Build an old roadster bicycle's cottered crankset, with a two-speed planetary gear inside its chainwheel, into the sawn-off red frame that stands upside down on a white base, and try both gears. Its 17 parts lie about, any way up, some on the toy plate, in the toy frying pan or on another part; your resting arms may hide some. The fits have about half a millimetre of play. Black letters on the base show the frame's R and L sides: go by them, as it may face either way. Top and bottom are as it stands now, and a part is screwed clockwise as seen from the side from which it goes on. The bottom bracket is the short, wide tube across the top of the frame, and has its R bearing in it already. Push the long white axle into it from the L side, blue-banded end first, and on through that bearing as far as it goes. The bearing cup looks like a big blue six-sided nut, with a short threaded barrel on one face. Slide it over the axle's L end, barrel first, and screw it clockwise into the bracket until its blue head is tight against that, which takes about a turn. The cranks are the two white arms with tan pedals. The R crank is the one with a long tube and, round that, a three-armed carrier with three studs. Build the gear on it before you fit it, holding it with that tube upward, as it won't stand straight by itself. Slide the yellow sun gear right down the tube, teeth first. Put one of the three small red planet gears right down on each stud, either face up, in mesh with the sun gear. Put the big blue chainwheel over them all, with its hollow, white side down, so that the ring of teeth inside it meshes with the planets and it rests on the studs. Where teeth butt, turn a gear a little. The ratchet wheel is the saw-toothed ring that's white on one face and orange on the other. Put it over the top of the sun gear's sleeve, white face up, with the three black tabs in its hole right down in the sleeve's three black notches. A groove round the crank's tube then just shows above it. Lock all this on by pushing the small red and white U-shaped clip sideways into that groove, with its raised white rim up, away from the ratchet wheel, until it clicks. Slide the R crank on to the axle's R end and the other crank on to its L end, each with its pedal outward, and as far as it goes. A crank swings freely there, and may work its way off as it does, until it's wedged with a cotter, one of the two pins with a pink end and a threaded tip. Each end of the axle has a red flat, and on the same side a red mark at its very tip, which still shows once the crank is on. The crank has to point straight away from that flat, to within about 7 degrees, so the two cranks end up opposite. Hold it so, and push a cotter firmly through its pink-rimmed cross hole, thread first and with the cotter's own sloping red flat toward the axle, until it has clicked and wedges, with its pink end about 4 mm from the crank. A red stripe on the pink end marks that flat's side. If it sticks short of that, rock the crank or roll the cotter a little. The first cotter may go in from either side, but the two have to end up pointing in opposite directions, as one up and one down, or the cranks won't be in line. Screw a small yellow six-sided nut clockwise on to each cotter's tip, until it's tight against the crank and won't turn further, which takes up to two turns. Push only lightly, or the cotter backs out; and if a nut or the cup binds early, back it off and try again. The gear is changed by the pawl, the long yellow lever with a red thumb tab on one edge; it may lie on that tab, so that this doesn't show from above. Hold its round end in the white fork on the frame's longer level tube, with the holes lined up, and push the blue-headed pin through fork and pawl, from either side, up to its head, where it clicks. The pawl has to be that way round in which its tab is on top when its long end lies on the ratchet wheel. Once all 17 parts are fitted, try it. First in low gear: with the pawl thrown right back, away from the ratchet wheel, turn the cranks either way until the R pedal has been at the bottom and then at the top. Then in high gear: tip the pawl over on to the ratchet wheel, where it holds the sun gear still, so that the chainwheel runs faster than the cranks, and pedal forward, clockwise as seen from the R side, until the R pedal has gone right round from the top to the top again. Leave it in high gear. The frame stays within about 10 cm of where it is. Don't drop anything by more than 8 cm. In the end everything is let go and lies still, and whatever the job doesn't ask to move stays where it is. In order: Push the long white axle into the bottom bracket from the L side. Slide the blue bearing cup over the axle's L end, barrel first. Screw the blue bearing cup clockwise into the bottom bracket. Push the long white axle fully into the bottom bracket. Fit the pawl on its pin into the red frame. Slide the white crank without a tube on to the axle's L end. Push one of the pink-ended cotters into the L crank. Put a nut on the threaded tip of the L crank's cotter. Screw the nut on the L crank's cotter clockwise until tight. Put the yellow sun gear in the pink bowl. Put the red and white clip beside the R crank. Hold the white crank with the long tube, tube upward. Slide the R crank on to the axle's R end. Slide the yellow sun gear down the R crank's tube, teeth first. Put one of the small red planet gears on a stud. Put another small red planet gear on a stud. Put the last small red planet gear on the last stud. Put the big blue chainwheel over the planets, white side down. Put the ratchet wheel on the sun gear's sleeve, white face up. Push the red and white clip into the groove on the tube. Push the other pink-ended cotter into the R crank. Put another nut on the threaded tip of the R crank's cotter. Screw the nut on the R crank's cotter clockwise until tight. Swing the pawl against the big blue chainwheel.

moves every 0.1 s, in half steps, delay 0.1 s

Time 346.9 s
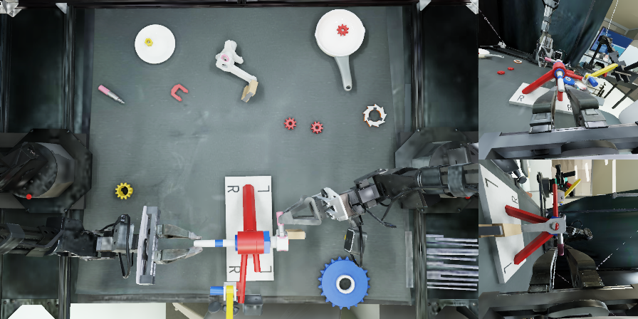C587 R518669229406502465498400501012 L480672217600500502501463407014

hold
hold
hold
hold
R499502503
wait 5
R501500497
R502500495
R504502489
R505502484
R504500478
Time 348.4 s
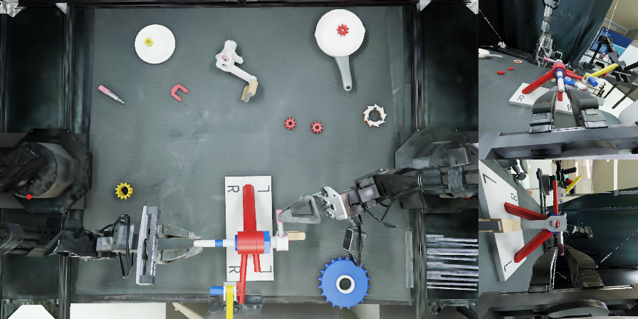C587 R518669229406502467497400501012 L480672217600500501501463407014

R504498476
R504500473
R500500500500500500490
R500500500
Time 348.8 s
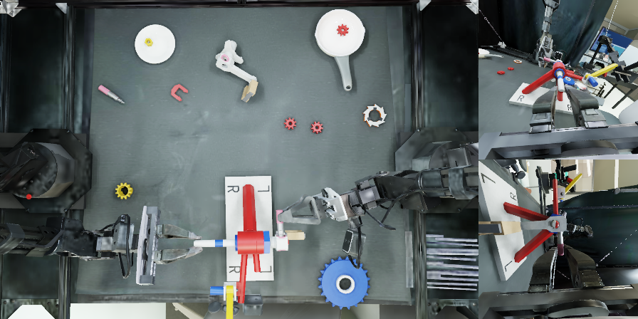C587 R518669229405502469497400501012 L480672217600500501501463407014

hold
hold
R500500496
R502498495500496500490
R504496491502492499490
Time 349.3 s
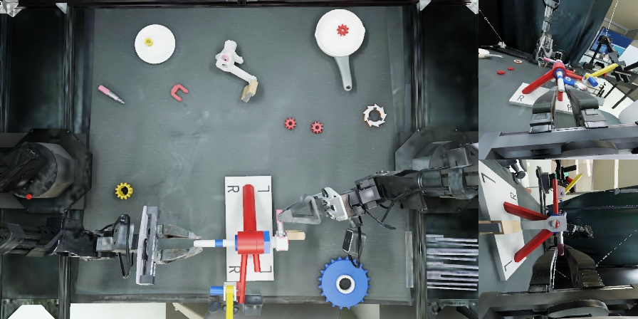C587 R518669230405502468497400501012 L480672217600500501501463407014

R503496492500494500490
R503496492
R501496493
R501496493
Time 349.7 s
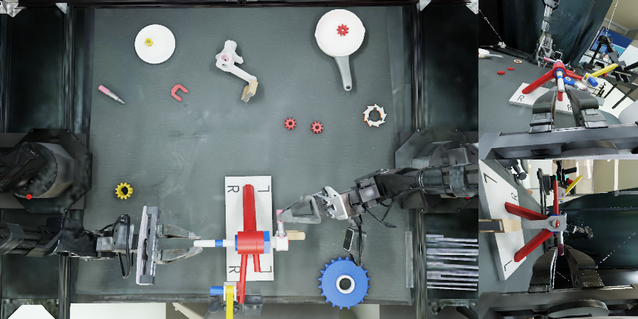C587 R518669230406503467497400500012 L480672217600500501501463407014

R501496493
R503498492
R502498495
R500496496
R501498497
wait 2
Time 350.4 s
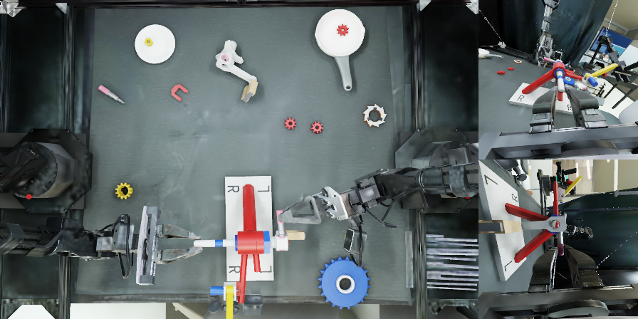C587 R518669229406503466497400500012 L480672217600500501501463407014

hold
hold
R501498497
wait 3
R500498496
R501498493
R500500496
hold
R498498501
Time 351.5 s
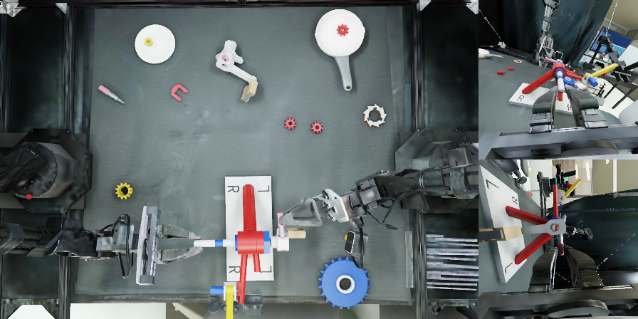C587 R518669228406503466497400501012 L480672217600500501501463407014

R500498500
R499500498
hold
hold
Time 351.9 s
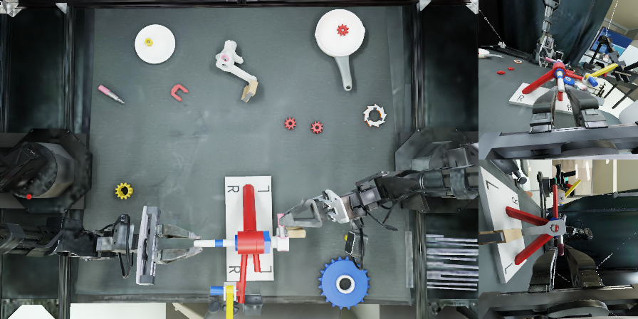C587 R518669227406502466497400501012 L480672217600500501501463407014

R499502498
hold
R501500497
R499500498
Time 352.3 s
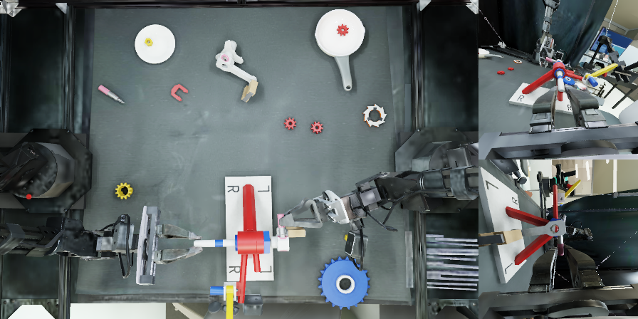C587 R518669227406502466497400500012 L480672217600500501501463407014

R500500496
R500500496
hold
hold
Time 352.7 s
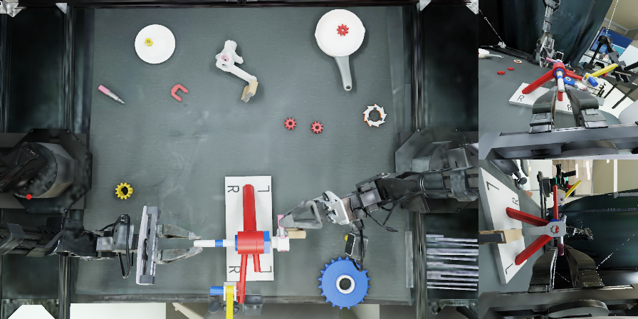C587 R518669227406503466497400500012 L480672217600500501501463407014

R499500498
R500500496
hold
R500500500
R500500500
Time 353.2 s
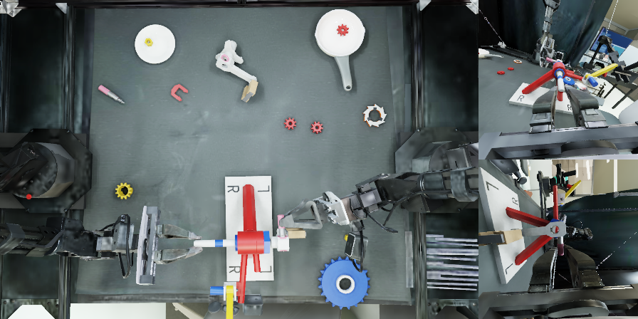C587 R518669227406503466497400500012 L480672217600500501501463407014

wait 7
R497500499
R495500498
R494500496
R491500496 L499502503
R494500496
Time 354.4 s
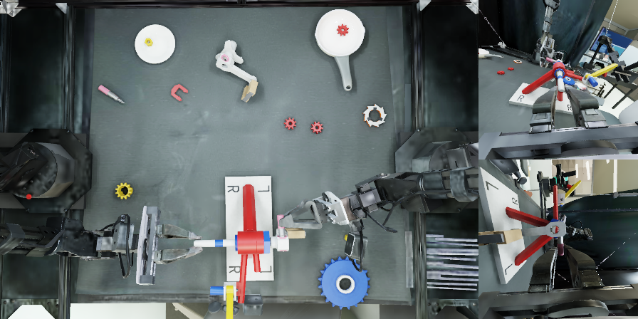C587 R518669227406502466497400500012 L480672217600500501501463407014

R496502497
R496498497
R496500497
R496502497
R496500497
R496498497
R496500497
R497500499500502500490 L496504502
R497498504 L495504503503500501500
L495506503
L496504504
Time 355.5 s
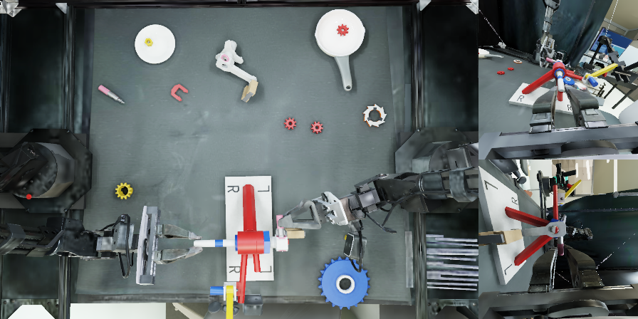C587 R518669227406503466497400500012 L480672217600500502501463407014

L495504503
L495502503
L495504503
L495504503
L496502504
L496502502
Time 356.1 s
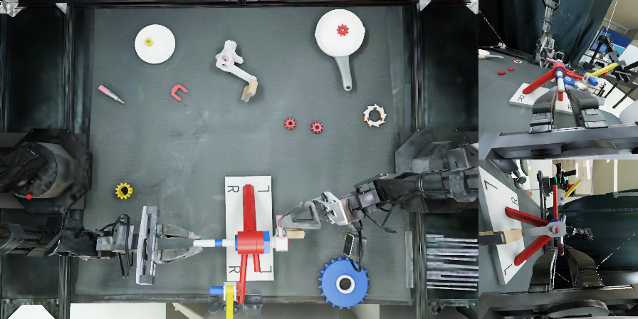C587 R517669227406503467497400500012 L480672217600500501501464407014

L496502502
L496502502
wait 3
R500500500498502501517
R500500500498502501517
R500500500500500500514
hold
hold
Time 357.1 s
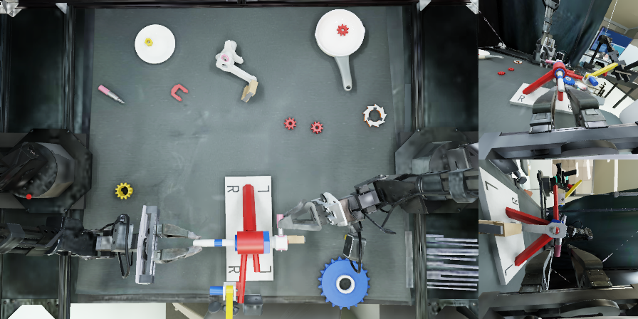C587 R518669226406503467497400500028 L480672217600500501501464407014

R501496502
R499496503
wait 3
L498504501
hold
hold
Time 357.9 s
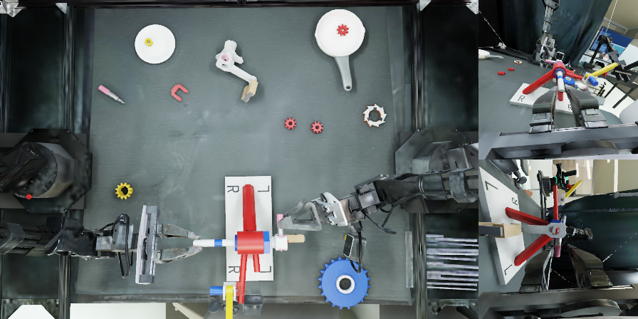C587 R517669226406503467497400500028 L480672217600500501501464407014

hold
L497504499
hold
R522500509
R544500516
R533502544
R512506563
R500508554
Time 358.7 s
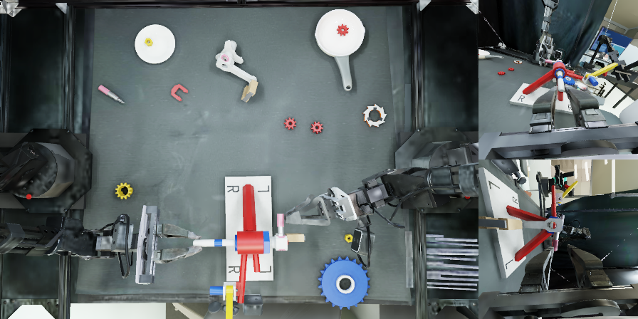C587 R521668231406501466498400500028 L480672217600500501501464407014

R488508539
R481510525
R473508531
R476510528
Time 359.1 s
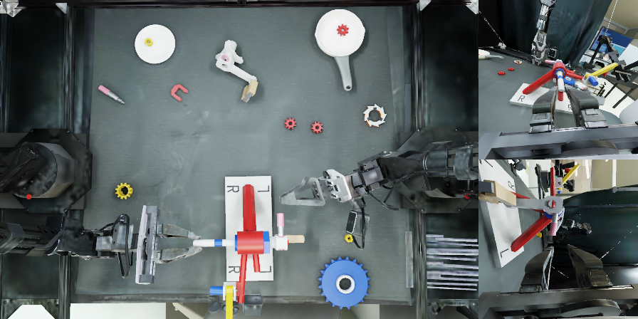C587 R518668239406502467498400500028 L480672217600500501501464407014

R480510519
R485510514
R487508513
R488508513
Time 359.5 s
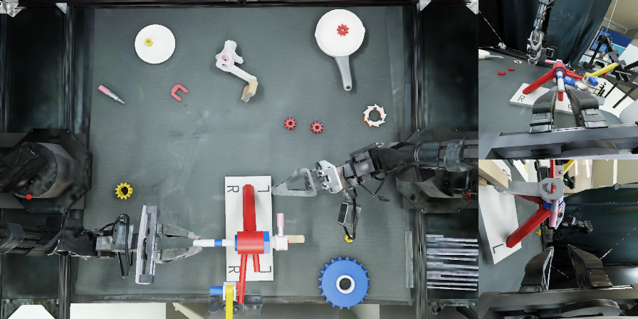C587 R515668243406502467498400500028 L480672217600500501501464407014

R488508513
R490508512
R490508512
R495508507
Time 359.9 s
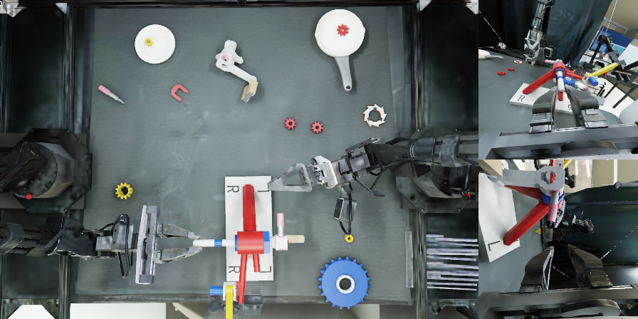C587 R513668245406502467498400500028 L480672217600500501501464407014

R497508504
R500508500
R500508500
R500508500
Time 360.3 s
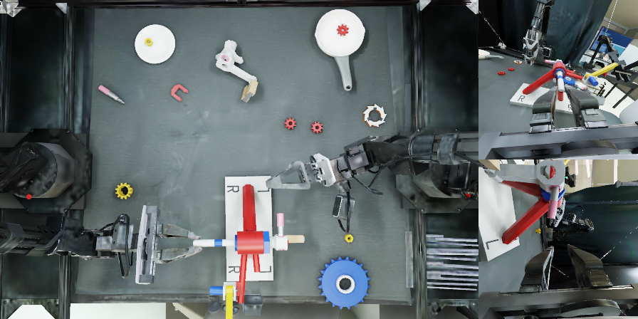C587 R512668246406502467498400500028 L480672217600500501501464407014

R499508498
R500504500
R499504498
hold
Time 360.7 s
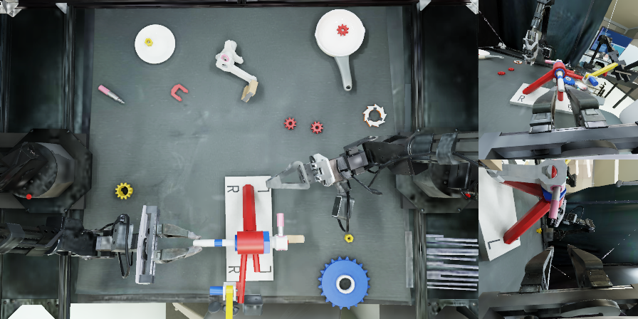C587 R512669246406503467497400500028 L480672217600500501501464407014

hold
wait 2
R553498431 L498500501503500501500
R602498364498500496500 L499502503507500501500
R593490368482496478500 L498502501512500501500
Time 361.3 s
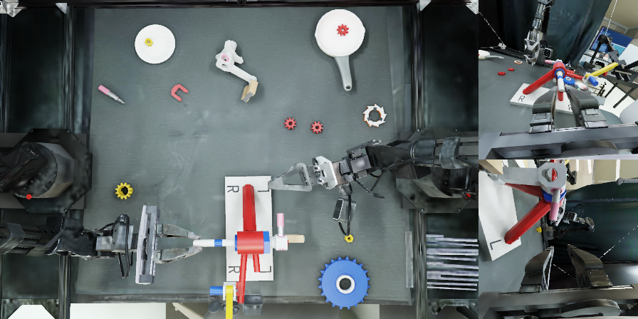C587 R516669241405502469498400500028 L480672217600500501501465406014

R557484427468498458500 L498502501512500501500
R514482488461512446500 L498504501512500501500
R499482489461514441500 L498502501510500502500
R492478475462514438500 L498502501507500501500
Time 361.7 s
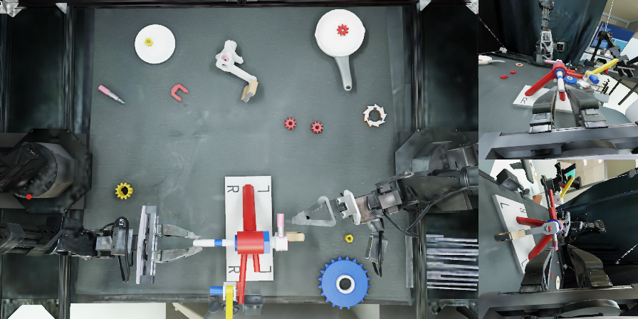C587 R525666228407519468473406520028 L480672217600500501501472404014

R491476473464516437500
R490474476467522438471
R491474478470526437471
R490474476475528437485
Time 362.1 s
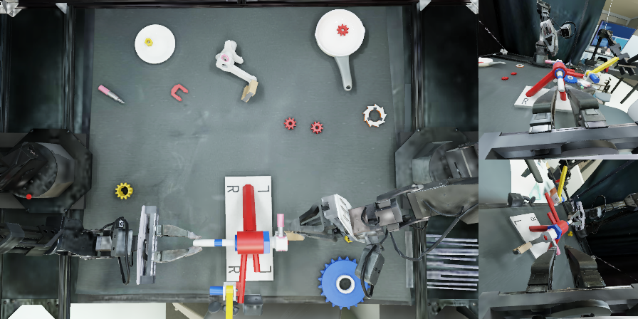C587 R523662224416547472445430545008 L480672217600500501501474404014

R491474478479530437500
R492474479485532438500
R492476479485534438500
R492476479489536438500
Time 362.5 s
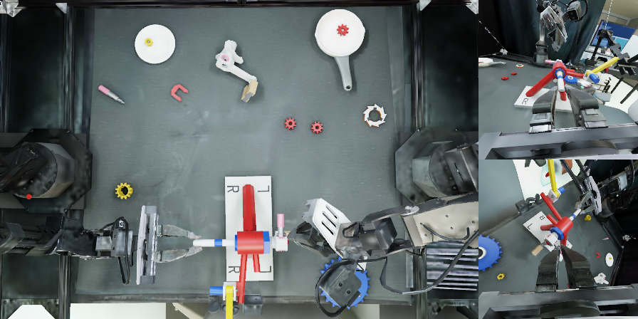C587 R522659222435574480436462566000 L480672217600500501501474404014

R492474479491538437500
R494474479495540437500
R494472479499540440500
R495472480504542442500 L500502500536500500500
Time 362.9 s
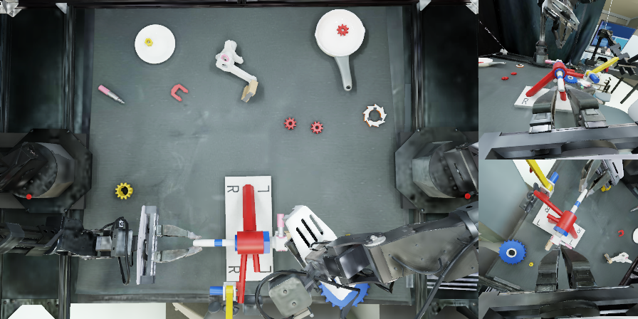C587 R520656219464593489447490584000 L480672217600500501501474404014

R495470482507540443500 L497502499574500501500
R497474486508534453500 L498502501595500502500
R500476487508526462500 L498504501599498502500
R500480491505512479500 L500504500597498501500
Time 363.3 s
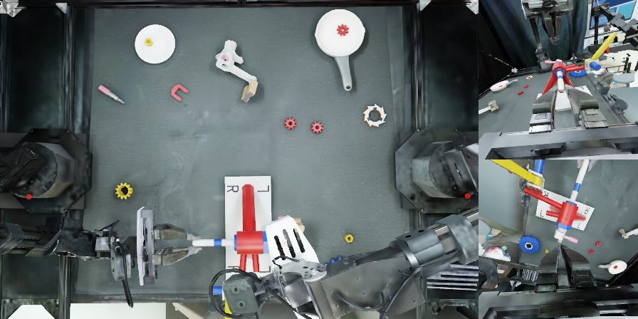C587 R520653216495600498470500595000 L479672217600500501501521402014

R500484496503502492500 L502502499597500501500
R499484498 L501502497597500501500
R501488497 L502504499597500501500
R502488499 L502504499597500501500
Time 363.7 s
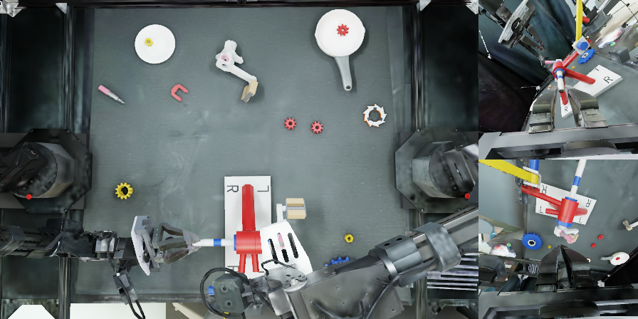C587 R519652216502600500474500597000 L479672218600501501500576435014

R500488500 L504502498597498501500
R501490497 L503502496558498500500
R502492499 L503504496520498499500
R502492499 L503504496
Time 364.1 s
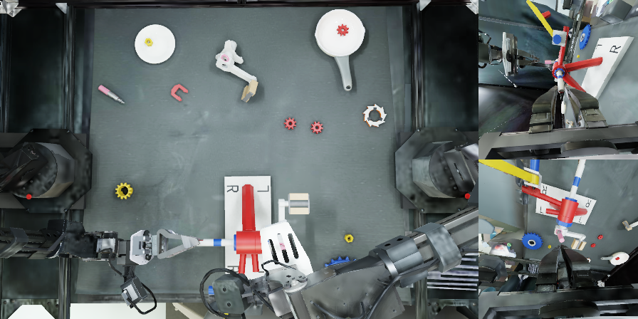C587 R519651215502600500474500596000 L479672218600500501500598480014

R500494500 L503502496
R500494500 L503502496
R501496502 L501504497
L503504496
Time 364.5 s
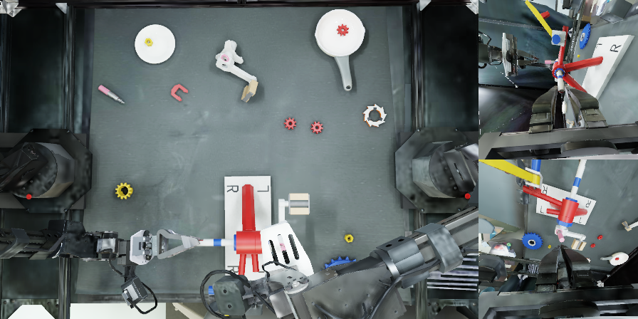C587 R519651215502600500473500596000 L479672218600500501500598481014

L503504496
L503504496
L503502496
R499510503493502504500 L501504497
R501518506487502506500 L503502496
R502524508487502504500 L503502496
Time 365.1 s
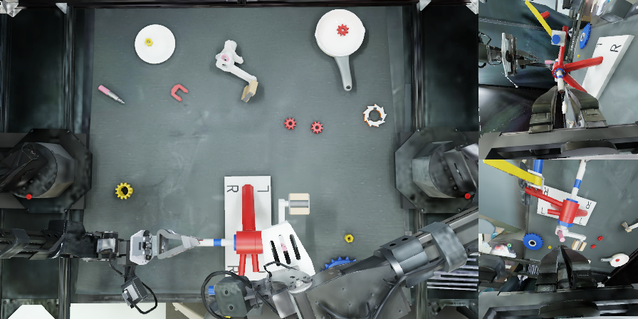C587 R519651215499600498472502596000 L479672218600500501500598481014

R500522513489504501500 L503502496
R499522512491504500500 L503502496
R502522513491502500500 L503502496
R503524510489502501500 L503504496
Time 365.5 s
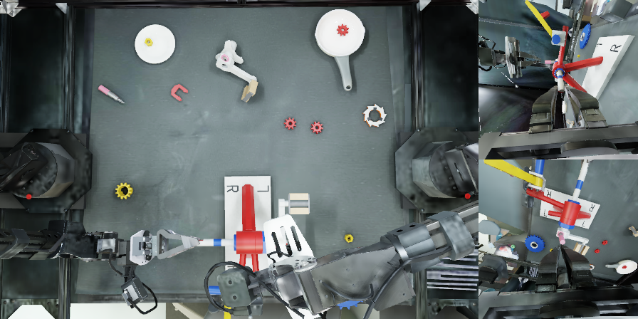C587 R520653215497600491472507596000 L479672218600500502500598481014

R502524513489504501500 L501502497
R501518511493504499500
R500514509
R501510506
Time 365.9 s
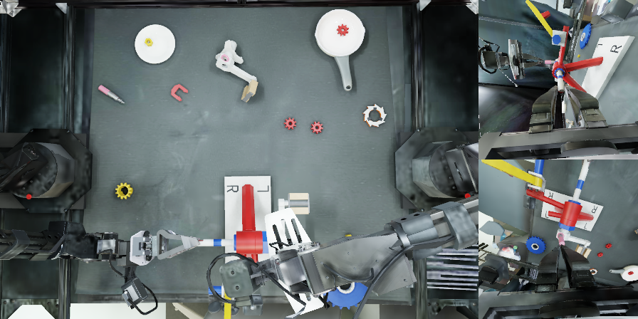C587 R520655216495599486472512595000 L479672217600500502501598480014

R501512506
R501510506
R501510506
R501508506
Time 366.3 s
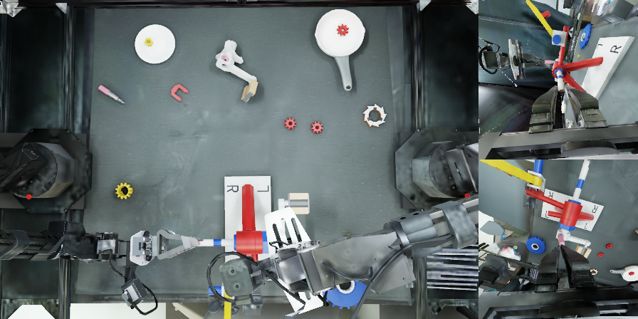C587 R520656216495599486473512595000 L479672217600500502501598480014

R500506504
R501504502
hold
hold
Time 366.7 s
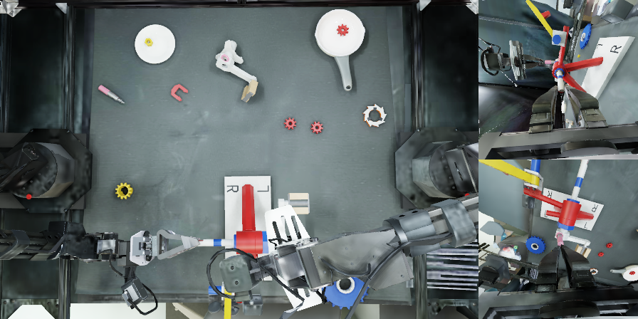C587 R520657217496599486473513596000 L479672217600500502501598480014

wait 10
R499506498
R499506498
R499508498
R499508498
R500500500
R500500500
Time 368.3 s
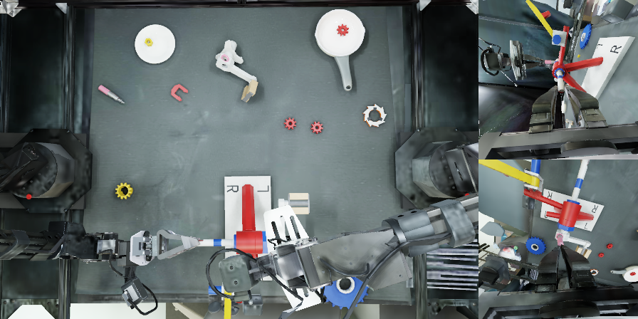C587 R519657217495599486474513596000 L479672217600500502501598480014

R502500499
R500498500
R502496499
R499496498
R499496498
R497494499
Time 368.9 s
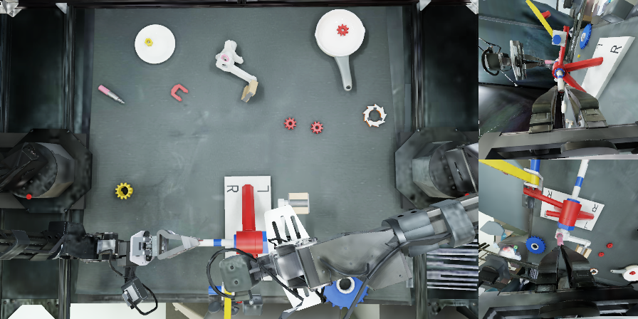C587 R520657217496599486473513596000 L479672217600500502501598480014

R497496499
R499500498 L501502497476502501500
R498504496502500499500 L501502497453502499500
R499504498 L501500497464502500500
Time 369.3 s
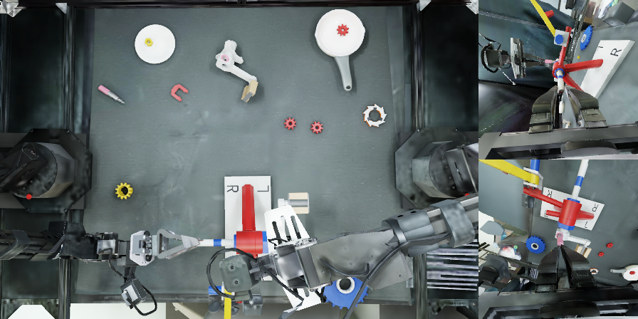C587 R520657217497599486473513596000 L479672217600500502501596470014

L502500499487502500500
R500500496 L501502497
hold
hold
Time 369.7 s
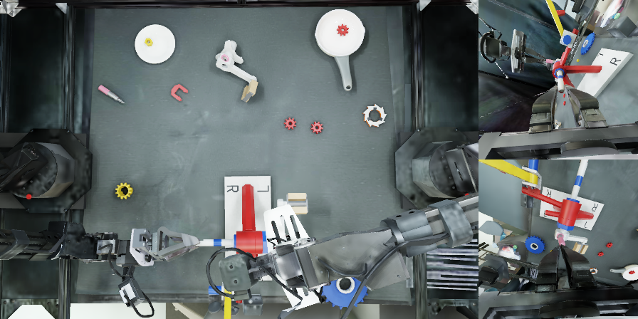C587 R520657217497599487474512596000 L479672217600500502501592460014

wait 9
R500504500
R503510501499500498500
R504516500
R506522499500498496500
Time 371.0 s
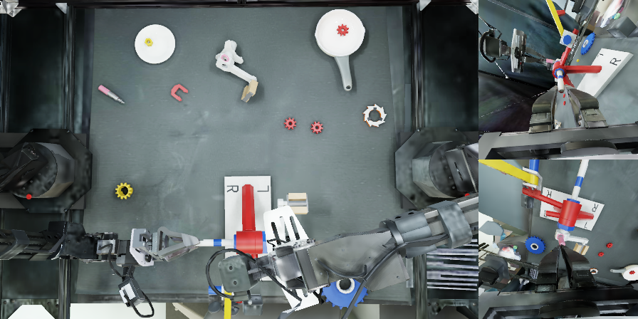C587 R520658217497599487474512596000 L479672217600500502501592460014

R509524500
R509526500502498495500
R510528502504498494500
R510530502503498492500
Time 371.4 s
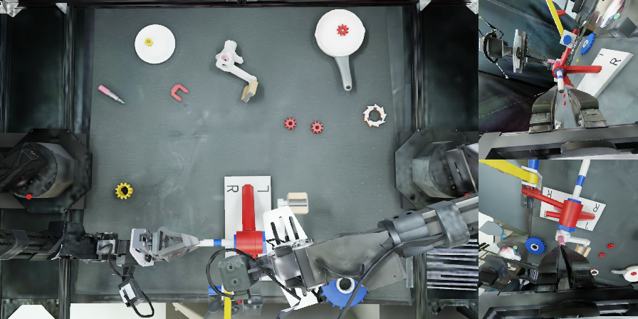C587 R520659216497599486474512596000 L479672217600500502501592460014

R511534504503500492500
R510534506503500492500
R511532508503500492500 L500502500505500502500
R511530508503500492500 L500502500510500502500
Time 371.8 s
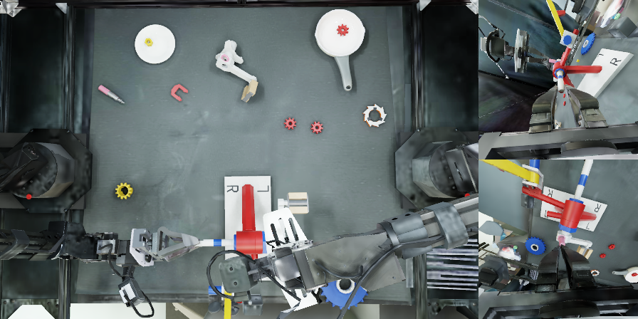C587 R520660216497599486473513596000 L479672217600499502501592460014

R511528508503500492500 L499502498510502502500
R510528511504500491500 L502504499508502503500
R510528511504500491500 L501502497504502503500
R510528511504500491500 L501502497501500502500
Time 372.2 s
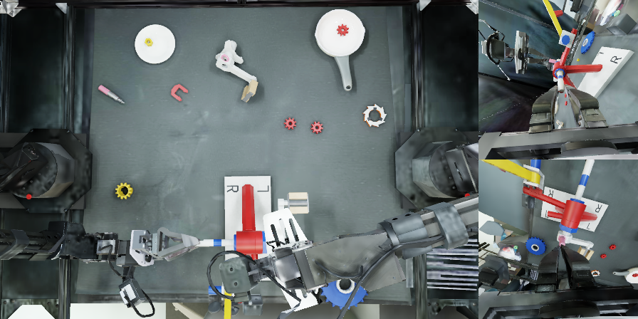C587 R520660215497599486473513595000 L479672217600500502501593464014

R510530511504500491500 L500502500496500500500
R509528509504500491500 L501502497491502500500
R509528509504500491500 L499504498489502501500
R512530510504500491500 L499502498489502501500
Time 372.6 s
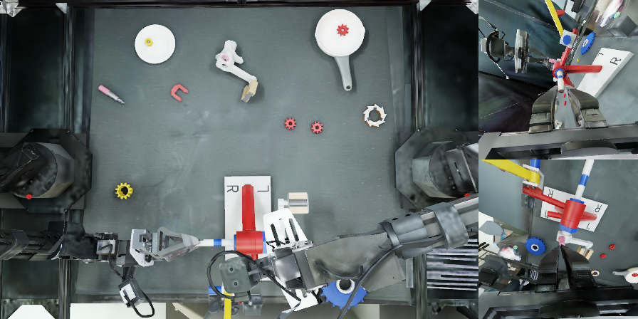C587 R520660216497599486473513595000 L479672217600500502501592460014

R509530509503500492500 L501502497492502502500
R509528509503500492500 L499502498494502501500
R511530508503500492500
R511530508503500492500 L499502498501502502500
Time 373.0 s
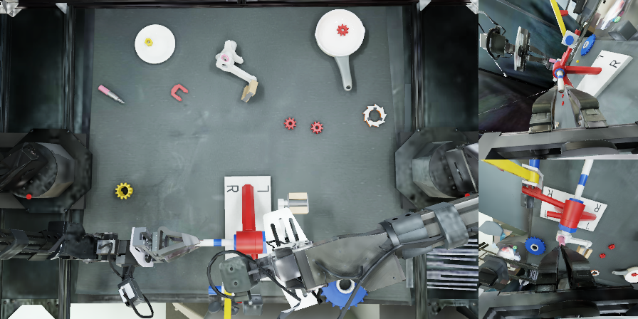C587 R520660216497599486473512596000 L479672217600500502501590456014

R510530506503500492500 L499502498507502501500
R510528506503500492500 L501502497512502501500
R511528508503500492500 L502502499510502502500
R509528509504500491500 L499502498505502502500
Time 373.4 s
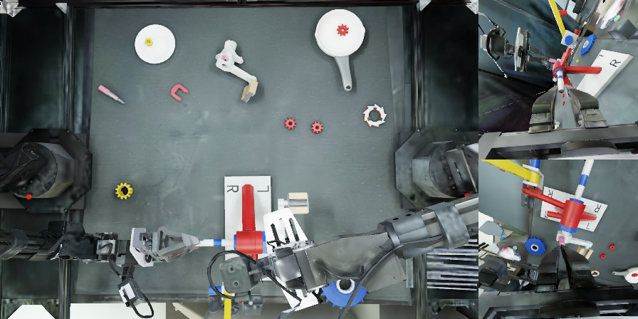C587 R520660215497599486473513595000 L479672217600500502501591458014

R510528511504500491500
R511528508504500491500
R509528509504500491500
R511528508504500491500
R511528508504500491500
R511528508504500491500
R509528509503500492500
R511528508504500491500
R509528509504500491500
R509528509504500491500
R509528509503500492500
R507506510502500495500
R506486513
R504466513501500497500
R497448513499500503500
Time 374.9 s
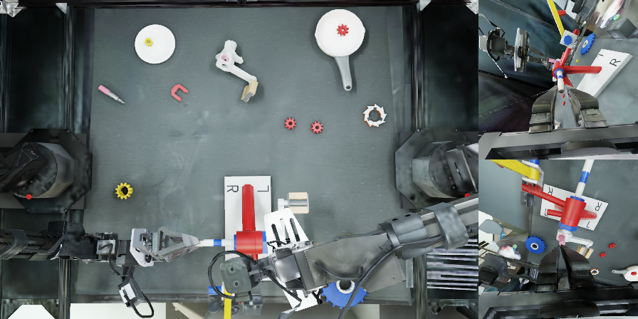C587 R521659216499599487473512595000 L479672217600500502501591459014

R493438513499502507500
R491436513497502508500
R494454514499502507500
R496470513498502505500
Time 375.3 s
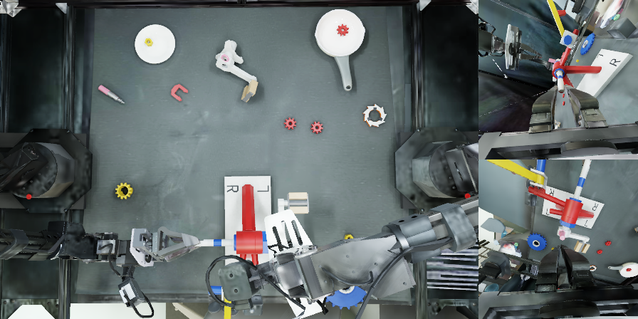C587 R520652216498599487472512595000 L479672217600500502501591459014

R496482511
R496484511
R496486511
R497486513
